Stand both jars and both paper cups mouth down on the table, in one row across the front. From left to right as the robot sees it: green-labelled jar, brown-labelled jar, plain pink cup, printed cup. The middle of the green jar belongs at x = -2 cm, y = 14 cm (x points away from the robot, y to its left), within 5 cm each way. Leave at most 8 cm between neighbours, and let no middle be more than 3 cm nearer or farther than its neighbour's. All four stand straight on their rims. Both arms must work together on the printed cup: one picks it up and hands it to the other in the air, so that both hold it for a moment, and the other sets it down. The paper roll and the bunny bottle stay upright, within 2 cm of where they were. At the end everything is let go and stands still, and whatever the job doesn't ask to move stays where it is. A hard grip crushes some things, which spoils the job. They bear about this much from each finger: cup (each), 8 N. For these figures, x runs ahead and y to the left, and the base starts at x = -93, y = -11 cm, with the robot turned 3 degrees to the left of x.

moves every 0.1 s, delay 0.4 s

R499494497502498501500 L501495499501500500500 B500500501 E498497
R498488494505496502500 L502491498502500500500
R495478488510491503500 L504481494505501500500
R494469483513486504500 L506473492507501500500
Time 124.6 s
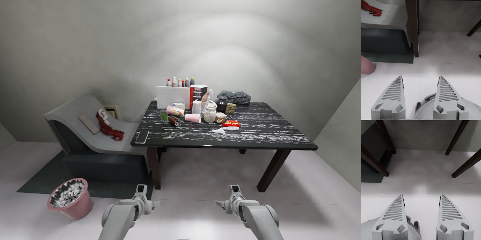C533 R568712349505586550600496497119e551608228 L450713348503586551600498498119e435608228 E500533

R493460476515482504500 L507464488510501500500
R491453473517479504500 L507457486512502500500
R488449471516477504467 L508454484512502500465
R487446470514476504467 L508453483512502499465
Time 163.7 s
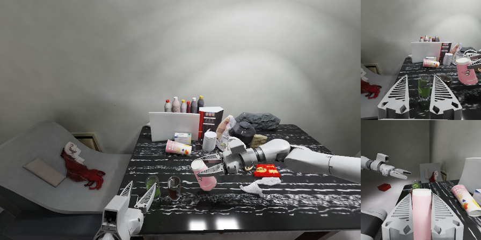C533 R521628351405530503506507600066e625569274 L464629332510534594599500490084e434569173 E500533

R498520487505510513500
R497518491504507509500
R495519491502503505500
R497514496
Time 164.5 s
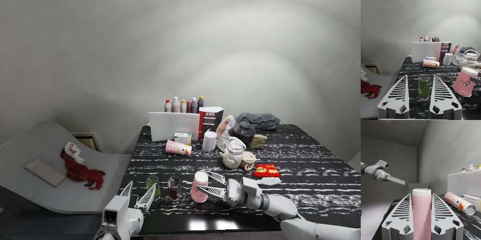C533 R523638343405489530530500595066e609595260 L464629332510534594599500490084e434569173 E500533

R500502498
R500502498
R500502498
R500501498
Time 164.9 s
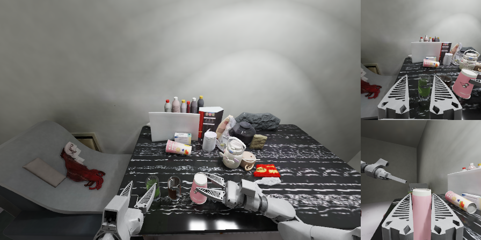C533 R522640343405488530530500595066e606597260 L464629332510534594599500490084e434569173 E500533

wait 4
R500501499500500500522 L502499506500503501500
R500501500500500500522 L504498512500506503500
R503498499500500500513 L509499529500512506500
R507496498 L512501542499517509500
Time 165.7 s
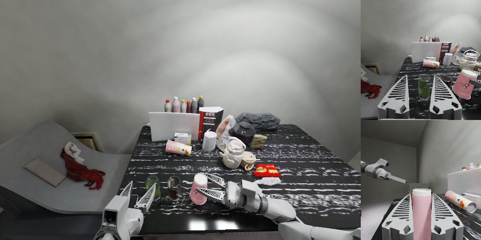C533 R523640342405488530530501595066e606597259 L464629332510534594599500490084e434569174 E500533

R514491496499502501500 L516500556499521512500
R519487496498503502500 L519500563500523514500
R528481497497507503500 L519501566500523516524
R533477498495511505500 L517502566500523518524
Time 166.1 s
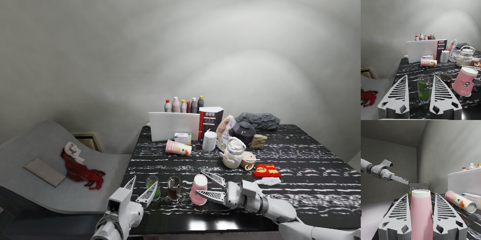C533 R523640342405488530530501595086e607596259 L467631339519537591597506477084e428576181 E500533

R530479501493515507500e522482466 L515502564500522519512
R523482505492517508500e515485465 L510502563500521520500
R514492503490517508508 L507500559500519520500
R510492508492517508508 L504498558500517519500
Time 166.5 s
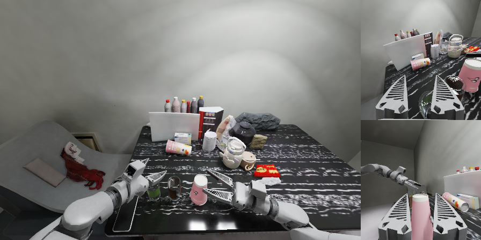C533 R531633340408486537537505593086e614591253 L476634361539546580582522447100e411591213 E500533

R507489515495517509500 L503497555499516519500
R505490517495517510500 L502494555500516519500
R503490519497515509500e486514483 L504492554500516519500
R503489519499514508500e482518483 L507492552499516519500
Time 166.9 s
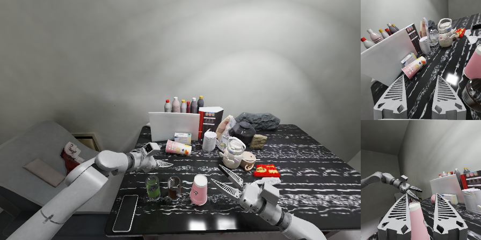C533 R540626344420482558555518582089e621585243 L483640379548559565557536426106e399590250 E500533

R501500511497511508500 L509490549498516519500
R500498511499508507500 L510490545497517519500
R500495510501506504500 L509489534497514516500
R500498506501504503500e486510491 L509489526498511512500
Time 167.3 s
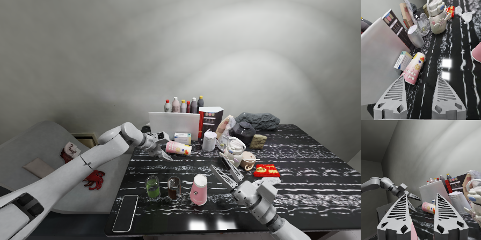C533 R543620353442475577571530563092e618588238 L487647396543577547521542412106e403575286 E500533

R501499503e489507489 L507493514498508508500e524470525
R498506497 L505494508499505506500e516474517
R498504498 L501491509501502503500
R498501499 L503493506
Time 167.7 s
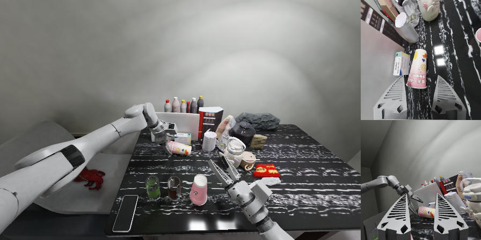C533 R544618358453471583575536555092e612593235 L490649409530590533491537407106e417561309 E500533

R499501500 L503497502
L503499500
L503499500
L503499500
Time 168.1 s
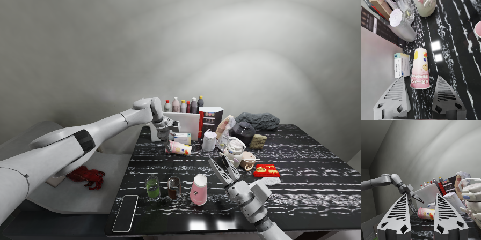C533 R544619358454471584575537554092e610595232 L490648411525592529483534407106e423554316 E500533

L502499500
hold
hold
hold
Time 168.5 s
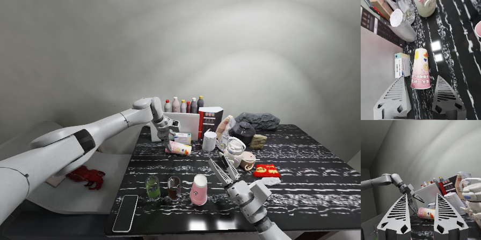C533 R543619357454471584575537555092e610595232 L491648411525592529483534408106e423553316 E500533

L500501501
L501502501
L503513505500501500500
L505523509500502500500
L507528508e522498508
L509529508e525498508
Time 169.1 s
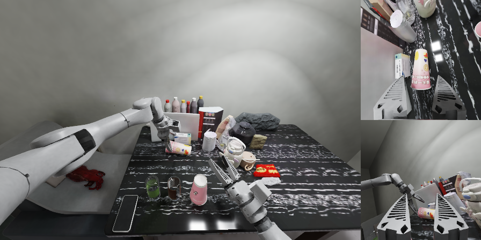C533 R544619358454471584575537554092e610595232 L491648412525592529483534408106e424553316 E500533

L506519510
L506515506
L504510503499500500486
L503506502499500500486
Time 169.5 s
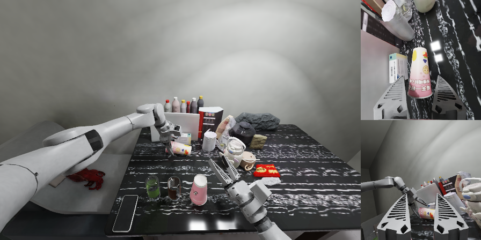C533 R544619358454471584575537554092e610595232 L493658414526592529481534408106e430554318 E500533

L502502501500500500493
hold
hold
L497502500
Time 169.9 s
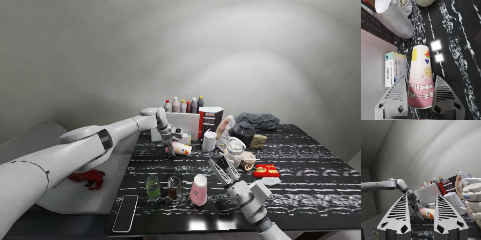C533 R544619358454471584575537554092e610595232 L495664417526592528481534408095e437554320 E500533

L497502500
L498502500
L498501500
hold
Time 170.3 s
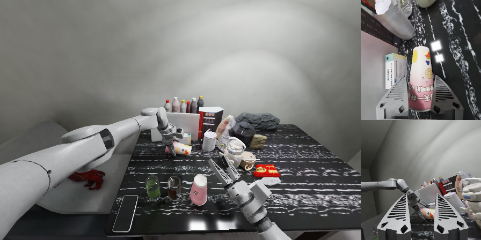C533 R544619358454471584575537554092e610595232 L496663417526592529481534408091e438554320 E500533

hold
hold
L499501499500500500487
L499501498500500500487
L499500499500500500494
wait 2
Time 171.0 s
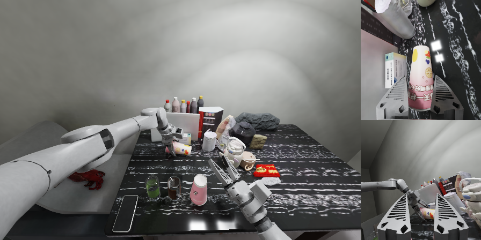C533 R544619358454471584575537554092e610595232 L495664417526592529481534408088e438554320 E500533

hold
L500493499500500498507
L501486498500500496500
L505475489498501490500
L509466481498502484500
L515467471498502478500
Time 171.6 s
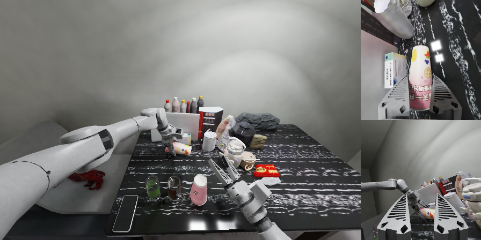C533 R544619358454471584575537554092e610595232 L495663417526592529481534408081e436554319 E500533

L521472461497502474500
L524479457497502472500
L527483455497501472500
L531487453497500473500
